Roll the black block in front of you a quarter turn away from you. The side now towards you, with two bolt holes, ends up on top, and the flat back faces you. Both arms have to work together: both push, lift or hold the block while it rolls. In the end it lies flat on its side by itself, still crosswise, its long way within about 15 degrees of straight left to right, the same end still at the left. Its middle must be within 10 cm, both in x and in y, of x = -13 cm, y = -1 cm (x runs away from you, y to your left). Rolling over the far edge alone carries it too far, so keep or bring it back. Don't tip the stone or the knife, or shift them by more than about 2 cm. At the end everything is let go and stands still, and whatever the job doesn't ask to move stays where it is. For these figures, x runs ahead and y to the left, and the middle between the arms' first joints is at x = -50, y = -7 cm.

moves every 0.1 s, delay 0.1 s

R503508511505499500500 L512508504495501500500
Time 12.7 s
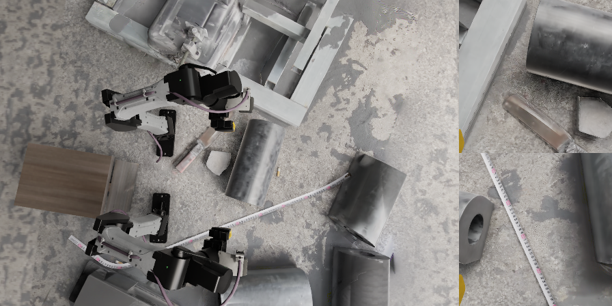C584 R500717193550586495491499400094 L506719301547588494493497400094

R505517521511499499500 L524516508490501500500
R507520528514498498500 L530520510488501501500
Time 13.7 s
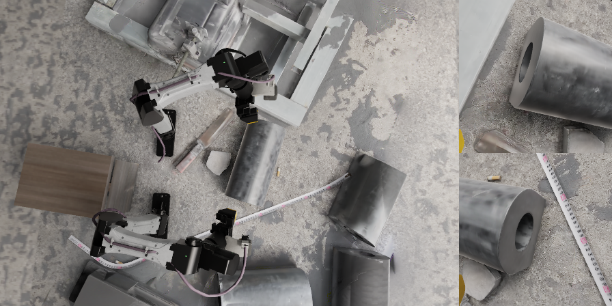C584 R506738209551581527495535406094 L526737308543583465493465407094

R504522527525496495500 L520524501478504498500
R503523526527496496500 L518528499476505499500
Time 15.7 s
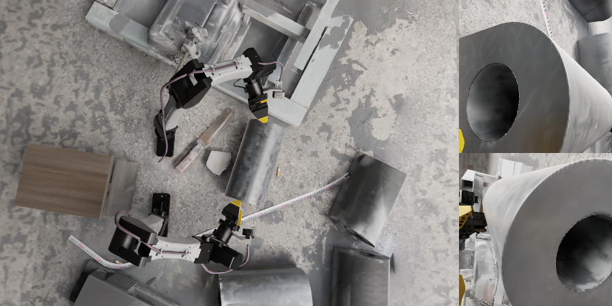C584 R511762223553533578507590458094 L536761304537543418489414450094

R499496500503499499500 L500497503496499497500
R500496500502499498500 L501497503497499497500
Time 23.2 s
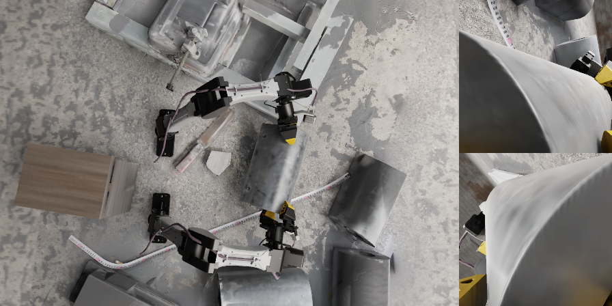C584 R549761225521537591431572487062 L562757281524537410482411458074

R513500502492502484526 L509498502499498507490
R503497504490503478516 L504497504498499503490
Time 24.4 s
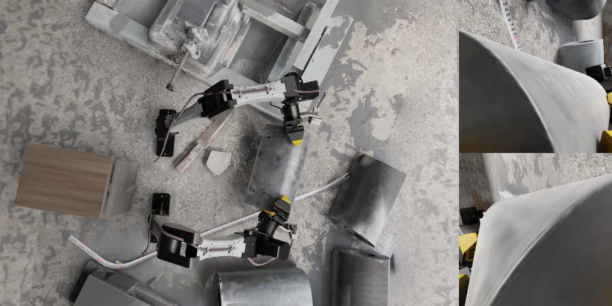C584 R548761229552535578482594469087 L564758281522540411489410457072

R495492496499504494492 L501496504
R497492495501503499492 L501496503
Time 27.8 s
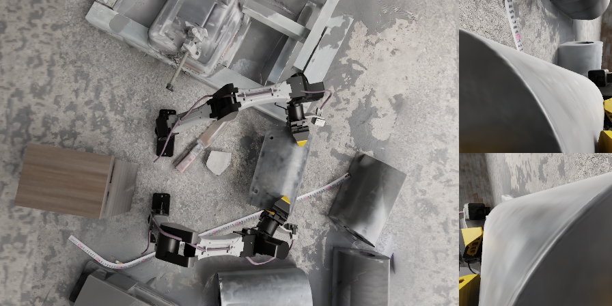C584 R551760228551537578477593471071 L568759280518542411500409458070

R542496463494513506490 L502475494497492511490
R537496470494510506490 L499475496498493509490
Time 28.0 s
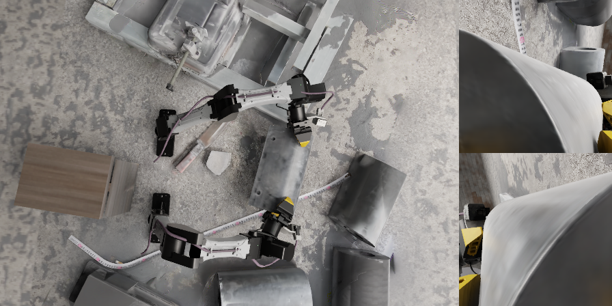C584 R553761227547539579472592472071 L569760280519544412508410457069

R533496474494508504490 L496475496498495508490
R530495477494507502490 L493475496498496507490
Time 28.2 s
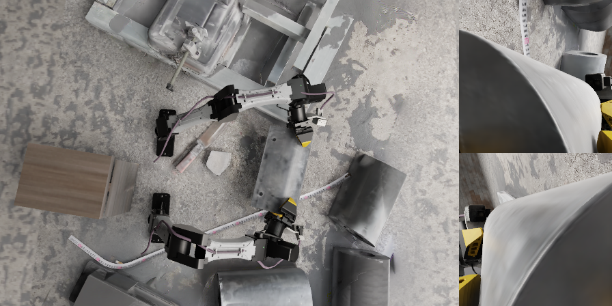C584 R555762227543540581467591473071 L569761280520545413514411457069

R527494480494505501490 L491473497498498505490
R524493483495504500490 L489474497499498505490
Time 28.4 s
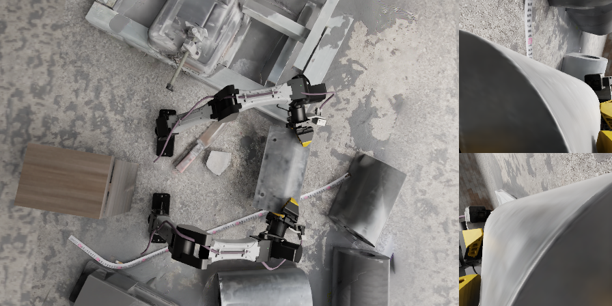C584 R556763227541541582465590473071 L569762280519546414518412457068

R523492486495502499490 L487473497499499504490
R521491489495501498490 L485473497499499503490
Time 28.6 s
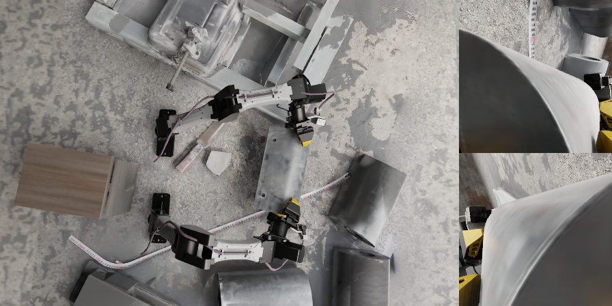C584 R556764227538541583462589473071 L569763281519547414522413457068

R520490491496500497490 L483474497499500504490
R518489494496498496490 L480474498500501504490
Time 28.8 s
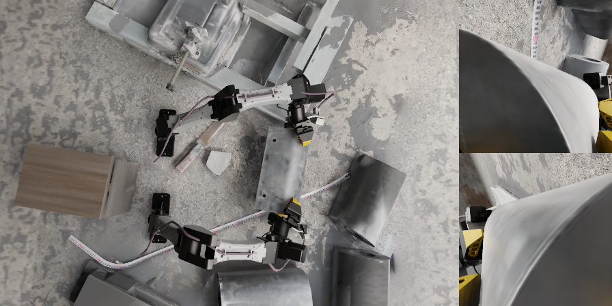C584 R557764227536542583460588473071 L568763281518548414525413457067

R517489497497496496490 L476474497499500503490
R517488499497495496490 L476474497499498501490
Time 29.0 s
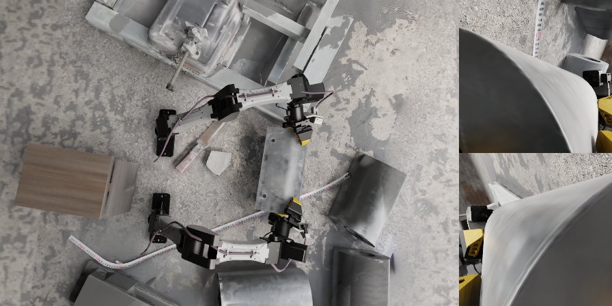C584 R557765228532542585459587472071 L567764282517547414530414459067

R515487503498493495490 L471474496499497501490
R514486506499491494490 L467474495499497501490
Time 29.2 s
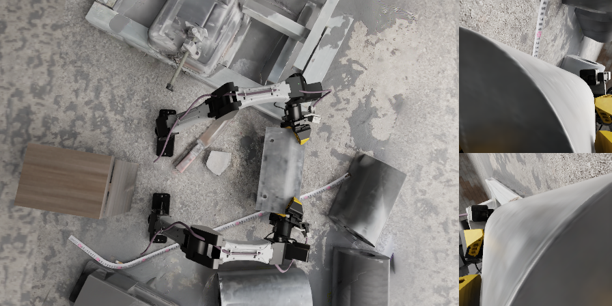C584 R557765228528542586458586471071 L565764282520547414534414461066

R513485509499491493490 L464473493498497500490
R512485511500490493490 L462472491498497500490
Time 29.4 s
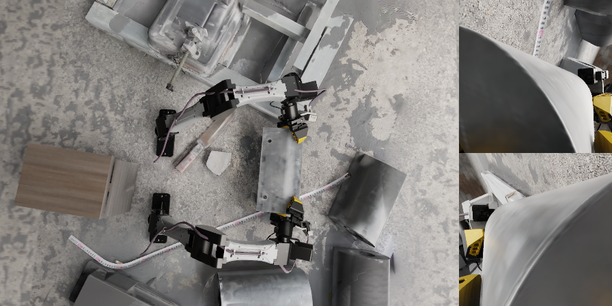C584 R557766229523542588457585470070 L562765284522546414537414464065

R511484513500490493490 L461472489498497499490
R512483513501490492490 L460471487498498499490
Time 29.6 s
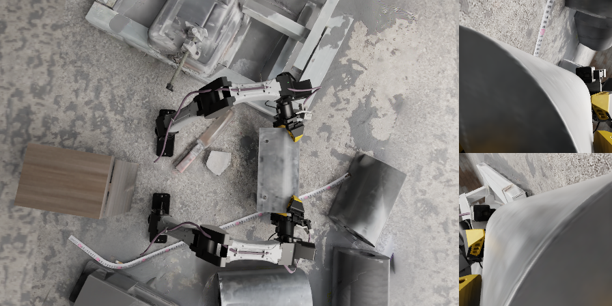C584 R557766230518542589457585468070 L559765285526545415541415467064

R511483514501490491490 L458471484497499498490
R510482515502490491490 L456470481497499497490
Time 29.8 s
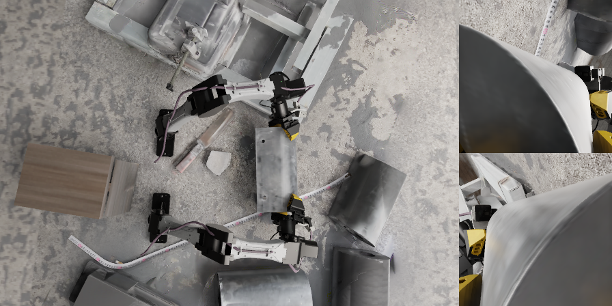C584 R556767231512542590458584466070 L555765286529545416545416471063

R510481513502493490490 L462469478498502496490
R511480511501496488490 L468468476498504494490
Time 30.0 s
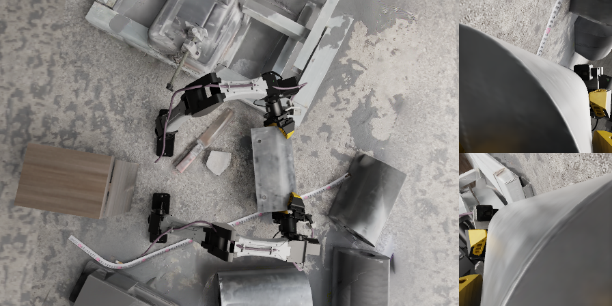C584 R556767232507542591458584465069 L551766288532545417549417474063

R503477507501498485490 L472466476501506486490
R496475505502497482490 L471465479504505480490
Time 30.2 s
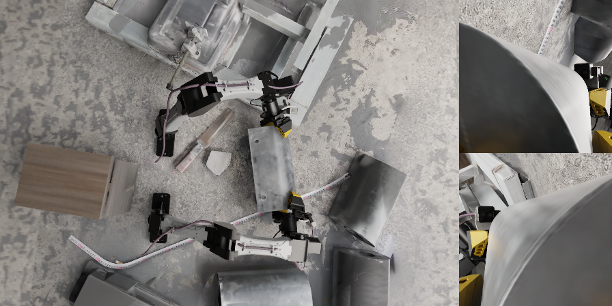C584 R556767233507541591459584465068 L549766288534545418549417475063

R489474504501497480490 L471466481506506477490
R488475503501497480490 L475468483508506477490
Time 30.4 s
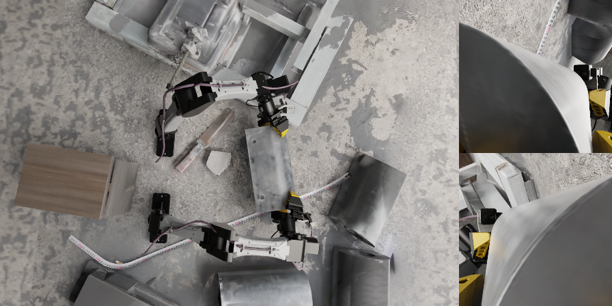C584 R554765233510540591465587466067 L546764288539543419544414475062

R488478503500498483490 L479471485509506478490
R493481503500498487490 L483474485509506482490
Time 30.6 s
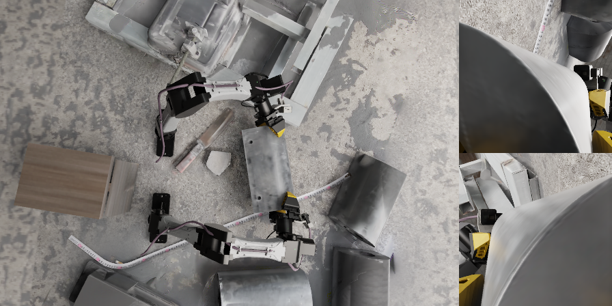C584 R552764232513538591471590466067 L544762288541541419538411474062

R494483503499498489490 L485478487510505484490
R494484503499498489490 L487479489511504484490
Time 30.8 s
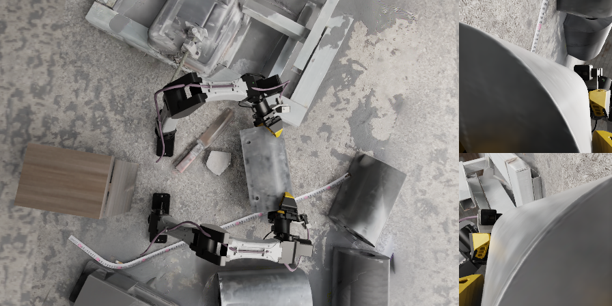C584 R551763232514538592474591467067 L543762288542541419536410474062

R492484504499498489490 L487481491512503484490
R492485504499498489490 L488482492512502484490
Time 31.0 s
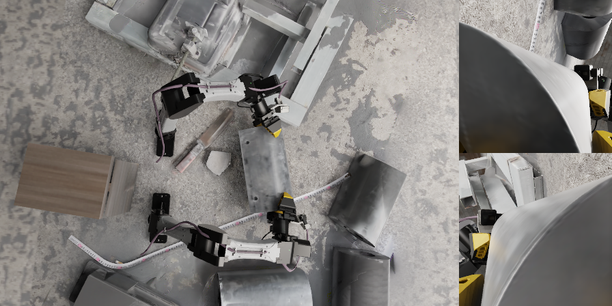C584 R549763232516537592478592467067 L542761288544539419532409473062

R491486503499498490490 L490484494513502484490
R492487503499498491490 L491486495514501485490
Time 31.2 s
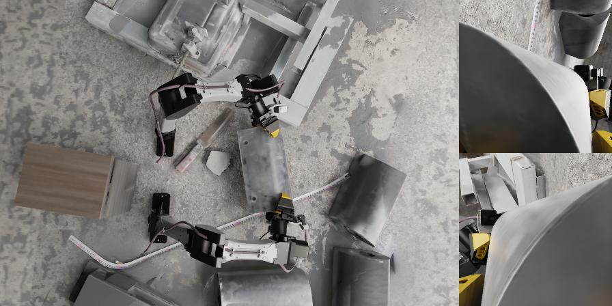C584 R548762232517536592481593467067 L541760288545538419529408473062

R494488504499498493490 L494487496514501487490
R496489504498498495490 L496488496513501489490
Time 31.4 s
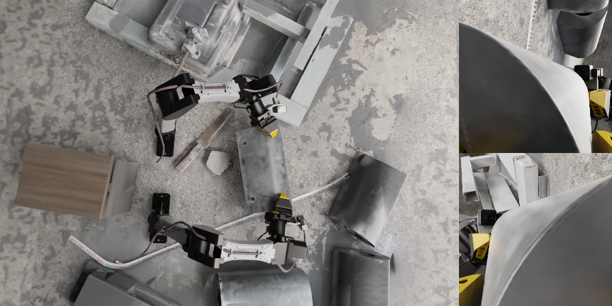C584 R547761232518535592483593468067 L540760288546537420527408473062

R498490504498498496490 L497488496513501490490
R498490504498498496490 L497488496513501490490
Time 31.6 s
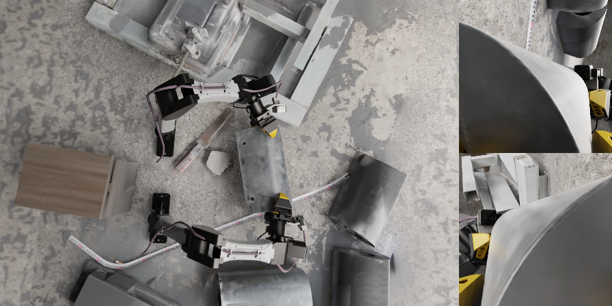C584 R547761232518535592483593468067 L540760288546537420527408473062

R498490504498498495490 L497488496513501490490
R498490504498498496490 L498488496513501490490
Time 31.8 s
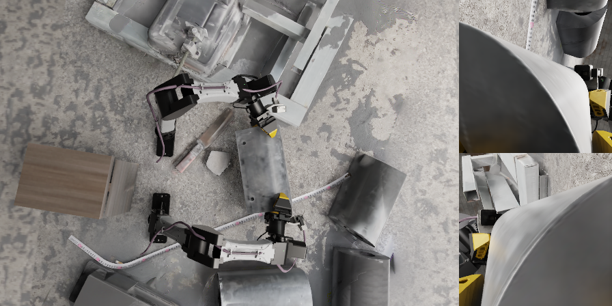C584 R547761232518535592483593468067 L540760288546537420527408473062

R498490504498498496490 L498488496513501490490
R498490504498498496490 L498489496513501490490
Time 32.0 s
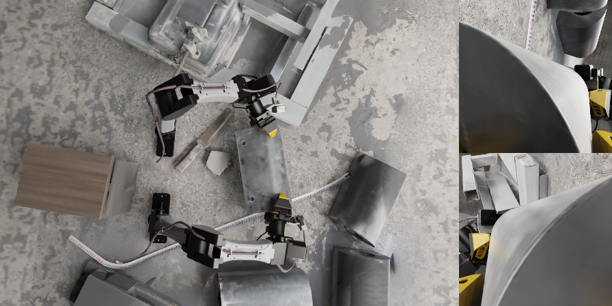C584 R547761232518535592484593468067 L539760288546537420527408473062

R499490504498498496490 L499489496513501490490
R499490504498498496490 L499489496513501490490
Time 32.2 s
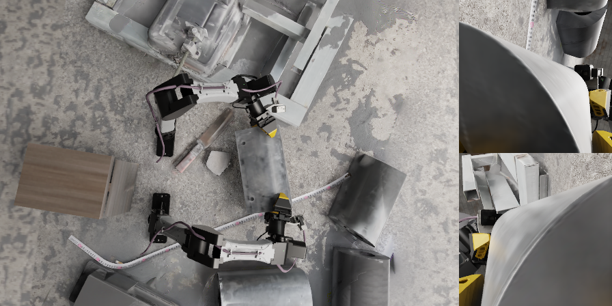C584 R547761232518535592484593468067 L539760288546537420527408473062

R499490504498498496490 L499489496513501490490
R499490504498498496490 L499489496513501490490
R499490504498498496490 L499489496513501490490
R499490504498498496490 L499489496513501490490
R499490504498498496490 L499489496513501490490
R496488505500499500490 L504490500512500493490
R493487507502499503490 L507491503512499495490
R490485509504499506490 L512491507512498497490
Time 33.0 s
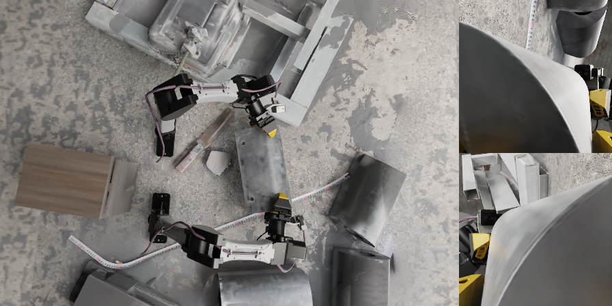C584 R547761232518535592484593468067 L539760288546537420527408472062

R487483511506499509490 L516492511512497498490
R488487510506501514490 L520496506509501503490
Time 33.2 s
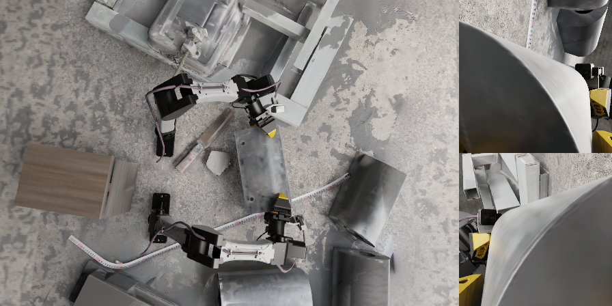C584 R546761232517535592482593468067 L538760287545539419529408472062

R490489510505503517490 L524498501507504506490
R491487511506503513490 L524496501507504502490
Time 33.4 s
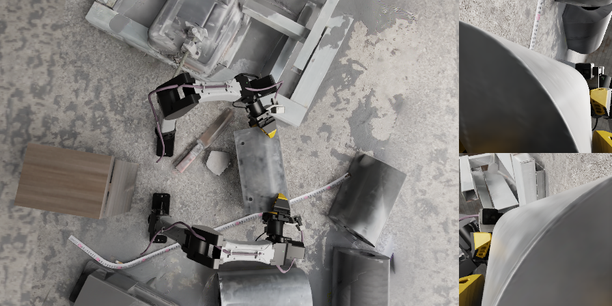C584 R545763231516536592474591468066 L539762287539541418536411472062

R489483513507502508490 L520493500508503497490
R486481514508501505490 L516490500508503494490
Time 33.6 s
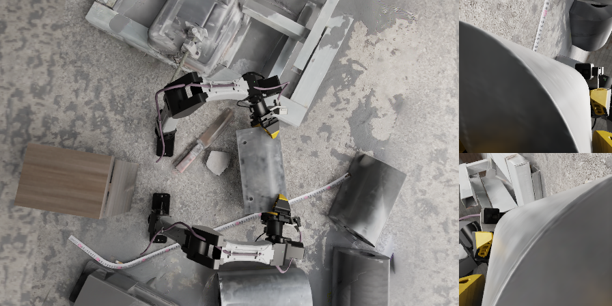C584 R546764231518536592470591470066 L540763287536542417538412472062

R483480514507501505490 L515489499508504493490
R481479515507500504490 L514489498508504493490
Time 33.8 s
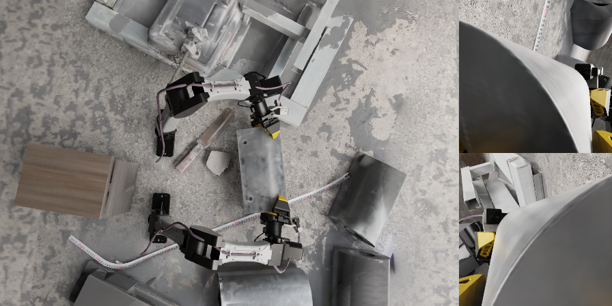C584 R545764230520535592469591472065 L540763287535542416538412472062

R480479515507500504490 L514489498508504493490
R478478516508500504490 L513488497507505492490
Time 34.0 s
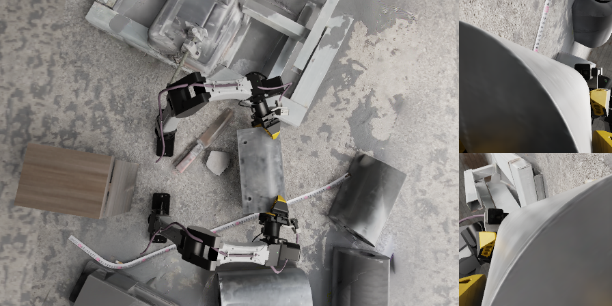C584 R544764230521534592469591473064 L540763286533542416538412471062

R477477517508499504490 L513488497507505492490
R474477518509499504490 L512488496507506492490
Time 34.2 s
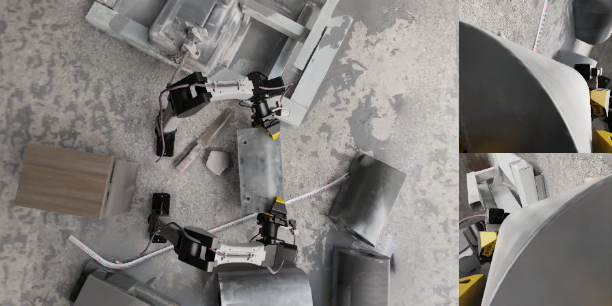C584 R542764229524533591468591475064 L540763286531542415537412470062

R472476520509499504490 L512488495506507492490
R470476521510499504490 L512488495506507492490
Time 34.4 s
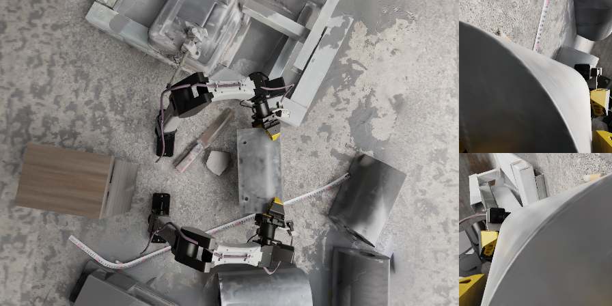C584 R540764228526533591467591477063 L540763285528542414537412469062

R471475523510498504490 L512488495506507491490
R474475525510496503490 L512487496505505491490
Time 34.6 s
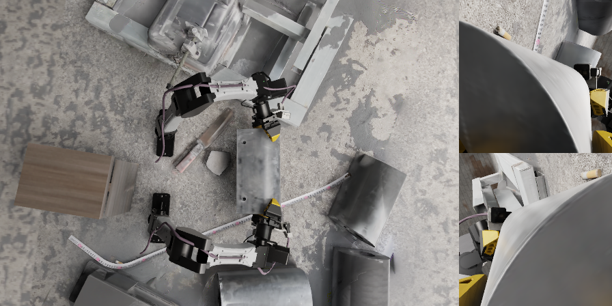C584 R538764227529532590466592478063 L540763284526543413536412468062

R476474526510495503490 L513487497505504491490
R486481524506495506490 L515492498505503496490
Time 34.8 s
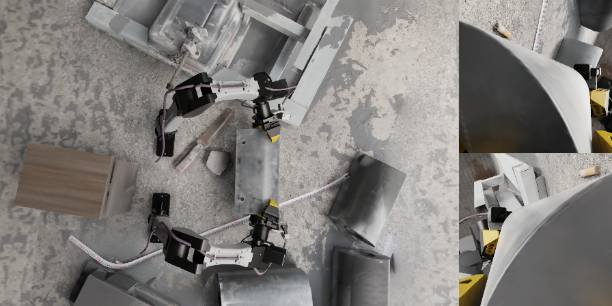C584 R537763227530532590466592479063 L540763284525543413535412467062

R495488521503495509490 L517496498505503500490
R496487522503495507490 L516495499505502499490
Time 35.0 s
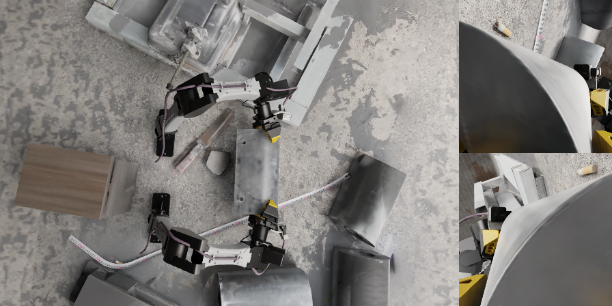C584 R536764226530533589462590480063 L540763283521543413537413466062

R504490521501495506490 L515497500505501501490
R507493519500495505490 L514498501505500502490
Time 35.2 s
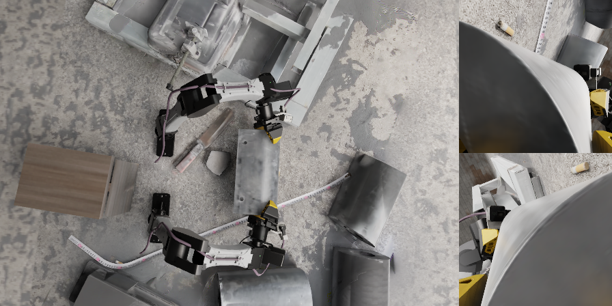C584 R536765226529534589459589480063 L541764283520544413539415465062

R509495518499495506490 L514500501506500503490
R507494518499495503490 L511498501505500501490
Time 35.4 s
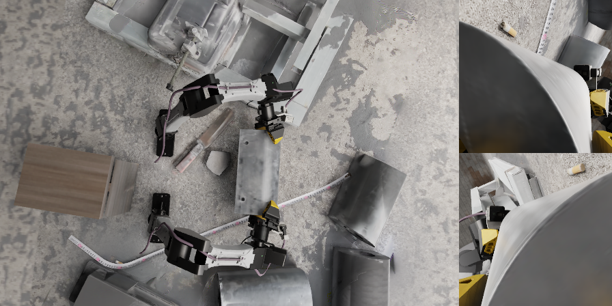C584 R538766226528535589455587480063 L542765283518546413542416465062

R507494517498495502490 L509498502505500500490
R508495516497496502490 L508499502505501500490
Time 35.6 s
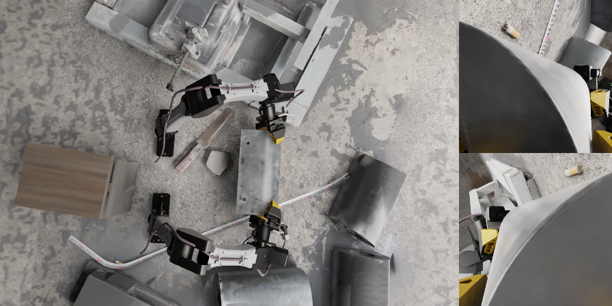C584 R538767226527536589453586480063 L543766282517546413544417465062

R509496515496496502490 L508499501505501501490
R509497514496496502490 L508500502506501501490
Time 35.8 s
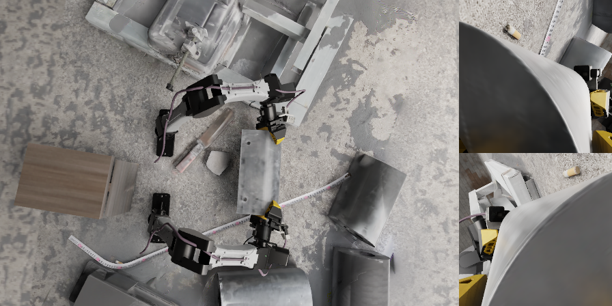C584 R539767226527536589451585480063 L544766282516547413546418465062

R510498513495496501490 L507500502506501501490
R510498512494496501490 L506501502506501501490
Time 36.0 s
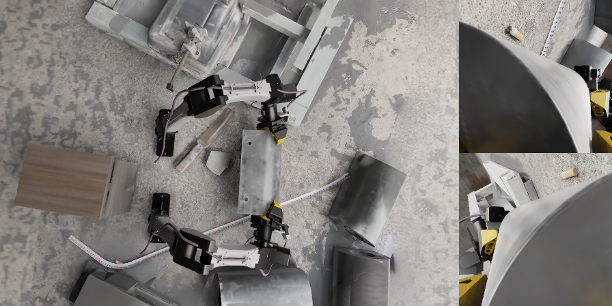C584 R539768226526537589450584480063 L544767282515547413548420465062

R509497512494496500490 L505500502506501500490
R508496512495496499490 L504499502505501499490
